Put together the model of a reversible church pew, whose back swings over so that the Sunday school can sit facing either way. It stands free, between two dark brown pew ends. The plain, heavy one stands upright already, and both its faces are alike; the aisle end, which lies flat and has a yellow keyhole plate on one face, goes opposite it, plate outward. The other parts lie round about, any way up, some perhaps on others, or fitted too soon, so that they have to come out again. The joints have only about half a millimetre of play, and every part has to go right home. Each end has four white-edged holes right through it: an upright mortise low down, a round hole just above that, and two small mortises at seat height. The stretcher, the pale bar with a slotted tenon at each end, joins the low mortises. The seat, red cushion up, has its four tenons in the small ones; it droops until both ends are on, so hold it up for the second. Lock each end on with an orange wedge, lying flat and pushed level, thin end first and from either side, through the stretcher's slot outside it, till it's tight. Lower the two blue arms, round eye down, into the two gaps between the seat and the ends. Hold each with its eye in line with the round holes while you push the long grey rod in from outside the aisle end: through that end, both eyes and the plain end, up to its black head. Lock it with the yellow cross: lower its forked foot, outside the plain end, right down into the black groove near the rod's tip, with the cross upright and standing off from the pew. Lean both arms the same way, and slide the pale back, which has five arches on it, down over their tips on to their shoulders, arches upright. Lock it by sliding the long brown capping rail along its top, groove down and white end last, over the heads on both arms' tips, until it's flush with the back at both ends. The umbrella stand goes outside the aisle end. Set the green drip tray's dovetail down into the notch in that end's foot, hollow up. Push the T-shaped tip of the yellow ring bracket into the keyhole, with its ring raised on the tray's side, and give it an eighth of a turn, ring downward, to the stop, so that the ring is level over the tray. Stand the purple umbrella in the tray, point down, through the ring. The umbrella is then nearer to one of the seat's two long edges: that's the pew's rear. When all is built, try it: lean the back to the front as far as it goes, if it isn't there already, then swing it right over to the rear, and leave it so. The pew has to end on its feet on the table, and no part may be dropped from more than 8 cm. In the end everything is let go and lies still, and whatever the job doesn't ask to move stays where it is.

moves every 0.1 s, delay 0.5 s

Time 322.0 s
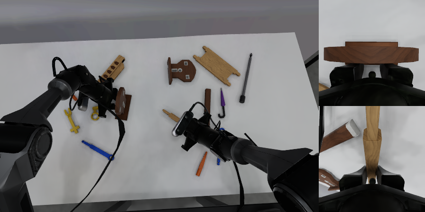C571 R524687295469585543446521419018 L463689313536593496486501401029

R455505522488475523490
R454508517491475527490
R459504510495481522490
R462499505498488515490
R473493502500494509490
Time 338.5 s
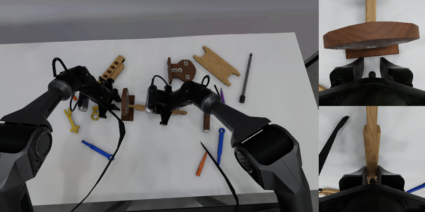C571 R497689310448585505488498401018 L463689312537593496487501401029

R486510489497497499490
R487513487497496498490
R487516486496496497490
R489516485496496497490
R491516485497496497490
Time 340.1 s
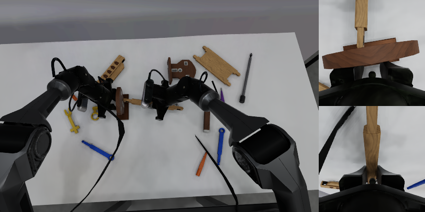C571 R493686313446584507486499401018 L462690312536593496488501401029

R498500495 L503500499
R498500495 L503499500
R499500496 L503500499
R500500498 L503500500
L503499500
L502500500
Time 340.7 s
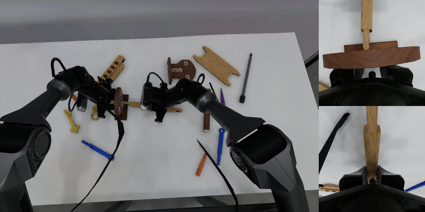C571 R492688312447585506487499401018 L461690312536593496488501401029

L502500500
L502500500
L502499500
L502499500
L502500500
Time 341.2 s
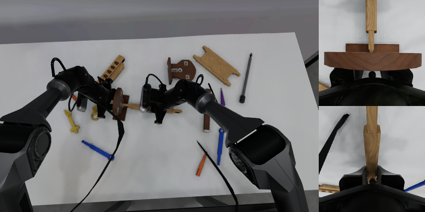C571 R491688310447585504489498401018 L461690312536593496488501401029

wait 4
R503499500
R505498499
R507497499
R507497501 L495500502
R508499502500503501490 L491501503
R507499504500503501490 L491501503
R507499505 L491501503
R507498505 L491501503
R507498505 L492501503
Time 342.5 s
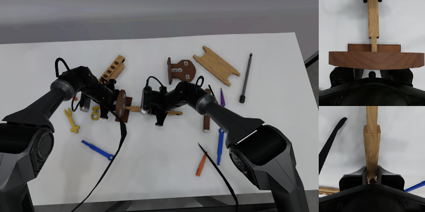C571 R492689308447585503490497401018 L465689311537593495485500401029

R507498506 L494501502
R507498506 L496501502
R507498506 L498501501
R506498504
R505498504
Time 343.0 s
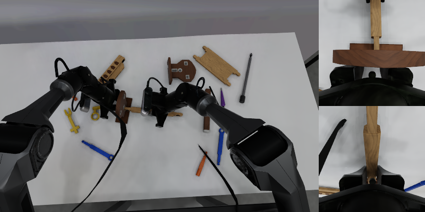C571 R492689308447585503489497401018 L464689312537593495487500401029

R504498504
R503499504
R503499504
R503499504
R502499504
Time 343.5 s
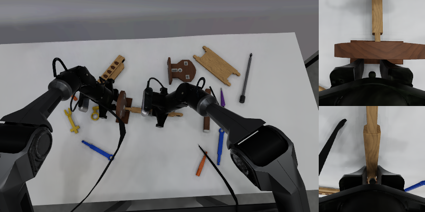C571 R493689307447585503489497401018 L463689312537593495487500401029

R502499504
R501499503
R500499503
R499499502
hold
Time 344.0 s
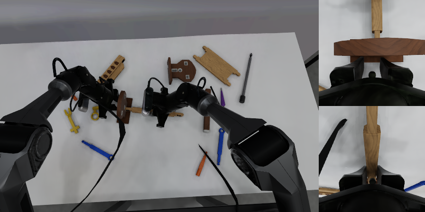C571 R493689307447585503489497401018 L463689312537593495487500401029

R499499502
R499499502
hold
L501500497500499500500
L503500493
R496499501 L504500490500498500500
R493499502 L506499488500497500500
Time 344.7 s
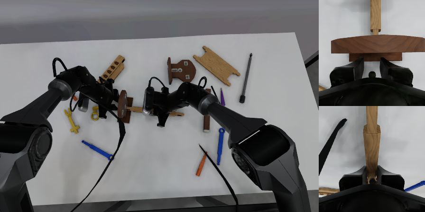C571 R494689308447585503489496401018 L463689312537593495487500401029

R490500502 L507496491
R487500501501498500490 L507495495
R485499499 L506494497
R484500497 L506494497
R485500496 L506494497
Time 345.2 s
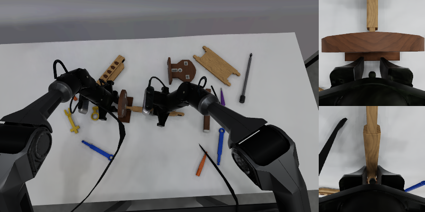C571 R494689309447585504488497401018 L462691310536593496488500401029

R485500496 L506495497
R484500496 L505496497
R482500494500497501490 L505496497
R483500494 L505497497
R484501493 L506498497
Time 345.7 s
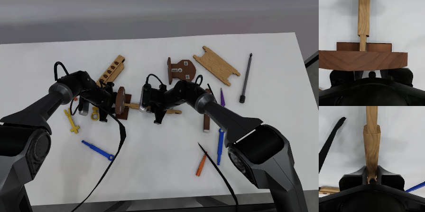C571 R491689311448585505486497401018 L463691310535593497489501401029

R485501492 L506499497
R485501492 L506499497
R485501492 L505499497
R485501492 L505499497
R485501492 L505499498
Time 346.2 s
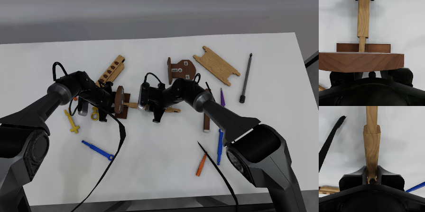C571 R490689312448585504487497401018 L462690310535594498491502400029

R485501493 L504499498
R485501493 L504499498
R485501492 L504499498
R486501492 L504499498
R486501492 L504499498
R486501492 L504499498
R487501493 L504499498
R487501492 L504499498
R487501492 L504499498
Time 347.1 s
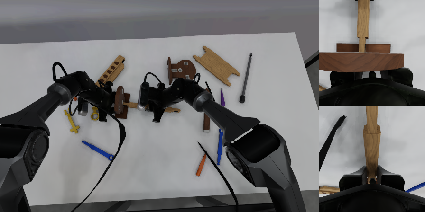C571 R490689312448585504487497401018 L462690310535594498491502400029

R488501492 L503500498
R489501492 L503500498
R489501492 L502500498
R489501493 L502500498
R490501493 L503500498
R490501493 L503500498
R490501493 L502500498
R490501493 L502500498
R490501493 L503500498
R490501493 L503500498
R490501493 L502500498
R490501493 L502500498
R492500494 L499500500
R495500496500499500490 L496500501
R495500495 L496500501
R496499497 L494500502
R499499498500500500490 L491500504
R500499499 L491500505501500500500
L492501508501499500506
L492501511501499500506
R499499498 L491501513
L491502513
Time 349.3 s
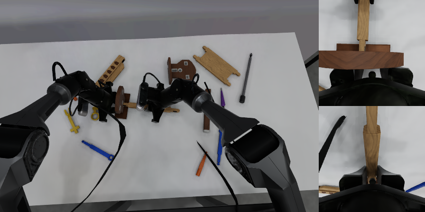C571 R489689312448585504487497401018 L462690309536593497491501400029

R499499498 L491503512
R499499498 L491503511503498501500
R499499498 L491503511503498501500
R500499498 L491503511503498501500
R500499498 L492503510503498501500
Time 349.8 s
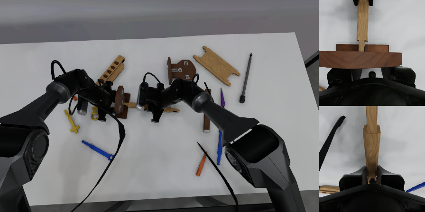C571 R489689312448585505487497401018 L462689310537593496490499401034

R500499498 L492503508
L492503505
L493503503
L494503501
R502499501 L495503500
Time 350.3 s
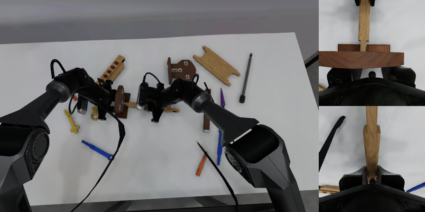C571 R489689312448585505486498401018 L462689311537593496490500401034

R503499501 L496502499
R503499502 L496502498
R503500502 L497501498
R503499502 L498501498
R503499502 L498501498
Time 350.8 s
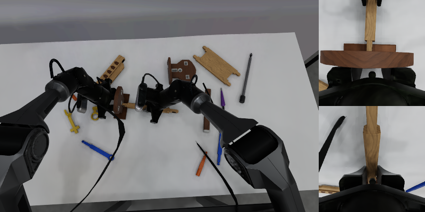C571 R488689311448585505487498401018 L462689312537593498491502400034

R502500501 L499501498
L499501498
R501500502 L499501498
hold
hold
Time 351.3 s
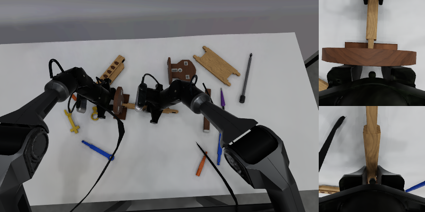C571 R488689311448585504487497401018 L461689312537593499491502400034

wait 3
R499500501 L501500501
R496501502500500501490 L502499500
R494501502 L502499501
R491500502 L502500501
R489500502 L502500501
R488500503 L502499501
R489500503 L503499501
R490501501 L503499501
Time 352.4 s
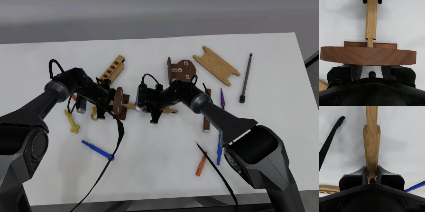C571 R488689311448585504488497401018 L461689312537593498491501400034

R491501500 L503499501
R492501500 L503499501
R492501500 L503499501
R492501500 L503499501
R492501500 L503499500
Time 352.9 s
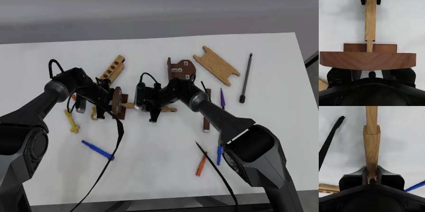C571 R487689312448585503489497401018 L460690312536593498491502400034

R493501500 L504499500
R494501500 L504499499
R495501499 L505500499
R496501499 L505500498
R496501499 L505499498
R497501499 L505500498
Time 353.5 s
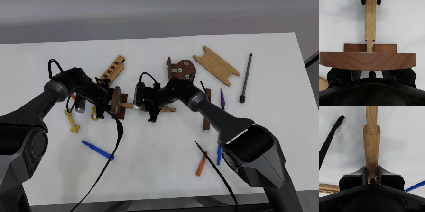C571 R486689312448585503489497401018 L460690313536593499491502400034

R497501499 L505500498
R497501499 L504500498
R497501499 L504500498
R497501499 L504500498
R497501499 L504500498
R497501499 L504500498
R497501499 L504500498
R497501499 L504500498
R497501499 L504500498
R500501499 L504500498
R503501499 L504500498
R504501499 L504500498
R506501499500500503490 L504500498
R508500499500500504490 L504500498
R508500499500500503490 L503500499
R507499499 L502500499
R506498499
R505498499
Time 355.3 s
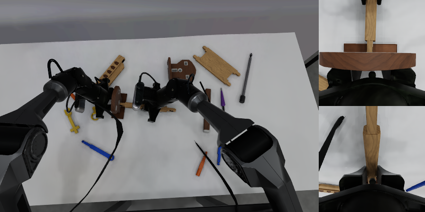C571 R486689312447585504488497401018 L460690313536593499491503400034

R505498499
R504498500
R503498500
R502498500 L498500500
R502498500 L498500500
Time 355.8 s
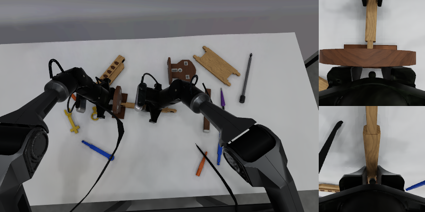C571 R487689312445583505488497401018 L461689313536593499491502400034

R502499501 L497500500
L497500500
L497500500
L497500500
R499499500 L497500500
R498499500502499500490 L498500500
R497499501503499499490 L498500500
R497499502503499499490 L498500500
R495499502503499499490 L498500500
R492499503503499499490 L498500500
R490499503503499499490 L498500500
R488499503503498499490
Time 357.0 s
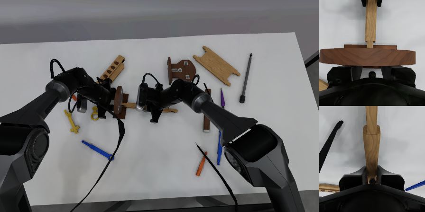C571 R488689312445583505488497401018 L462689313537593499491502400034

R490499503503499500490
R491499503
R492499502
R492499502
R492499502
R492499502
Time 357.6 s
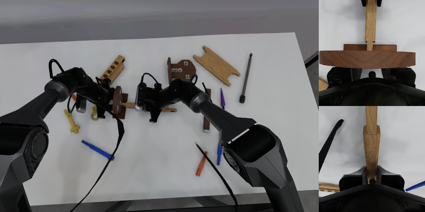C571 R487689312446584505488498401018 L461689313537593499492502400034

R493499502
R495500502
hold
R504501502 L498500501
R505501502 L498500502
R504501502 L498500501
R504501501 L498500501
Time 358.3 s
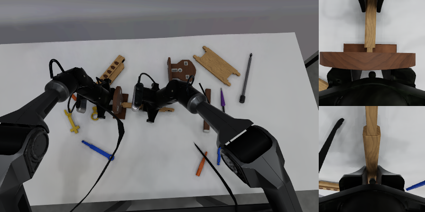C571 R484689312445583506488499401018 L461689312536593498491502400034

R503501500 L498500501
R503501500 L498500501
R502501500 L498500501
R502501500 L498500501
R502501500 L498500501
R500501500 L498500501
R497501501499500501490 L498500501
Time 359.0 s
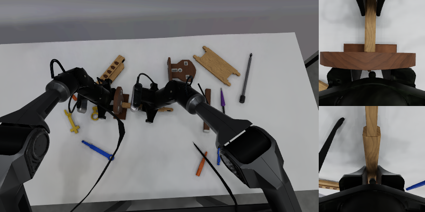C571 R483689312445583506489500401018 L462689312537593498491502400034

R497501501 L499500502
R497501500 L499500502
R498501500 L499500502
R498501500 L499500502
R498501500
R498501500
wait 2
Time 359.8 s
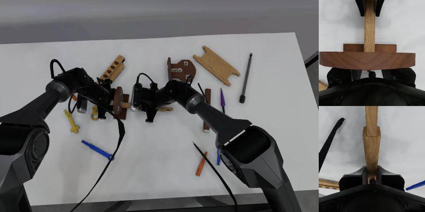C571 R483689312445583506490500401018 L462689312537593498491502400034

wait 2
L491489502505501498500
L481478503509501497500
L471472503520503497500
L465471506531503498500
L463477505536505506500
L462482505536506514500
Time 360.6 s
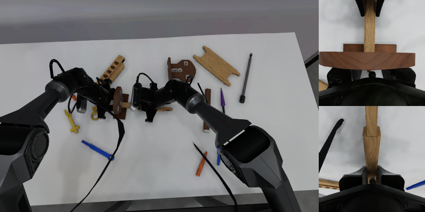C571 R483689312444583506490500401018 L461689312537593498491502400034

L463486505532507523500
L462488505528508528500
L464491505522508533500
L466493503517509537500
L472495504512508534500
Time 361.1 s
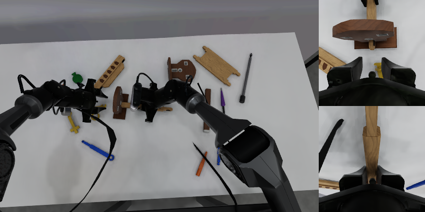C571 R483689312444583506489500401018 L450681313538589527487534407034

L479496501506508528500
L478498501502506529500
L475502500498506533500
L472506501496506539500
L472513505491506539500
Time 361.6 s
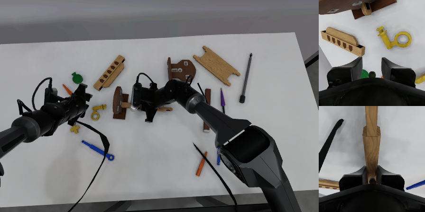C571 R483689312444583506489500401018 L435678315507584553459551425034

L473515510489504538500
L482510508491503526500
L490505502495501513500
L497501500499500505500
hold
